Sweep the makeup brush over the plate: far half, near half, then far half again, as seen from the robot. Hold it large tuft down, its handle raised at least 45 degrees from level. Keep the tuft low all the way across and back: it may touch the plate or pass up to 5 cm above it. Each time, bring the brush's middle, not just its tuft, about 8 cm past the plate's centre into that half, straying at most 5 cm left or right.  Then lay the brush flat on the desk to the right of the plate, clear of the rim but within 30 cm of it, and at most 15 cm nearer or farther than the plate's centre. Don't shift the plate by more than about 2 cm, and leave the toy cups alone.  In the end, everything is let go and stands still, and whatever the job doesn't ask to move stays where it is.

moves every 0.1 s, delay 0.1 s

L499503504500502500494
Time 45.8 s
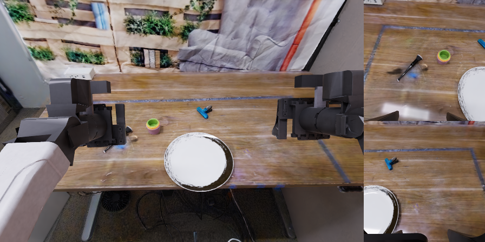C546 R575606341497565576600502502074 L449607337499565576600498504075

L497506508499504500494
L494516518498510500494
L490527527496514499495
L484542535496521499492
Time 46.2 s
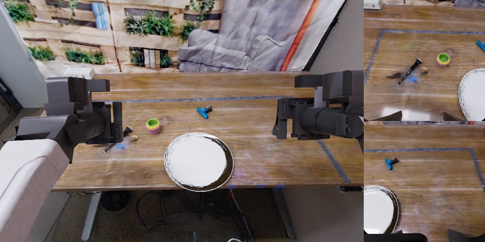C546 R575606341497565576600502502074 L447608341501564577600498500062

L482550538497527498500
L478556537500530497491
L478559534502533496500
L477560529507533495491
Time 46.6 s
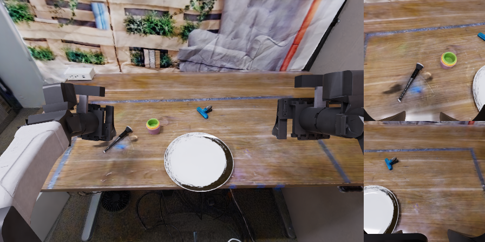C546 R575606341497565576600502502074 L437623354518564575598497480050

L477560526511533495500
L483556521512529495500
L488554516512526494500
L499537513510520495500
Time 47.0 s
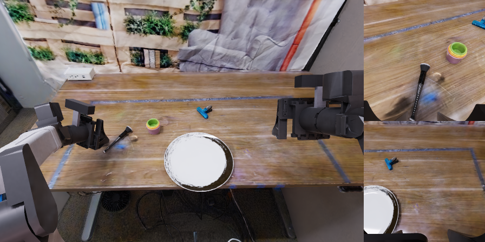C546 R575606341497565576600502502074 L427642364539556573589497454045

L504524510507514496500
L507513507505509497500
L505509506503505498500
L504511501500503497500
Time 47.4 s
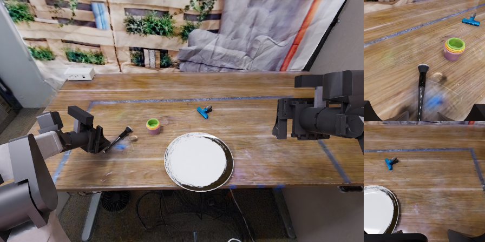C546 R575606341497565576600502502074 L426647367550548572582500443044

L504513499498502497500
L504514499498502497500
L503513499498502498500
L503513499498501498500
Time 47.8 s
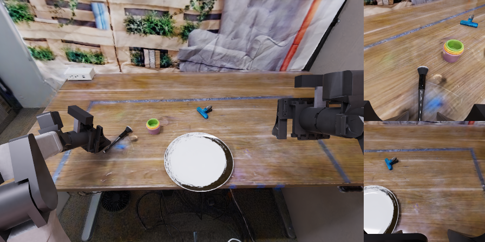C546 R575606341497565576600502502074 L427647368551547572582500442044

L502511498498501498500
L502506498
L502504498
L501502499
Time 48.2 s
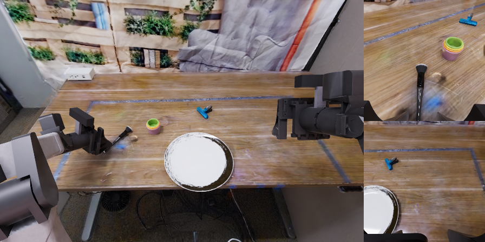C546 R575606341497565576600502502074 L427650368552547571581498441044

L500502499
L500502499
hold
hold
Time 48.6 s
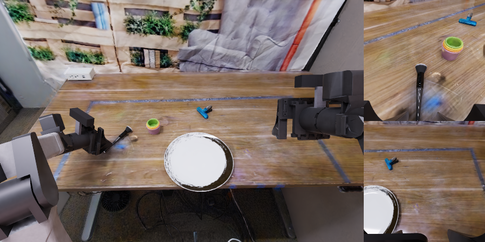C546 R575606341497565576600502502074 L427650368553547571581498441044

hold
L504507509
L508512519
L513518530
L521519537
L521515533
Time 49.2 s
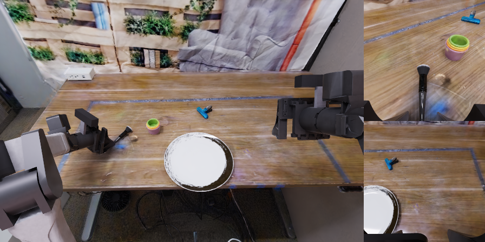C546 R575606341497565576600502502074 L429655373554546571580499440044

L516512526498497500500
L507506517498496500500
L502502512499496500500
L500500509499496500491
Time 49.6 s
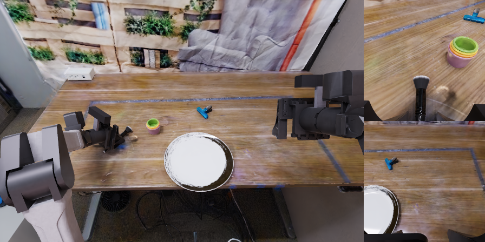C546 R575606341497565576600502502074 L435660380554547570579498439044

L502500507499497500491
L502500506
L502500505
L502500505
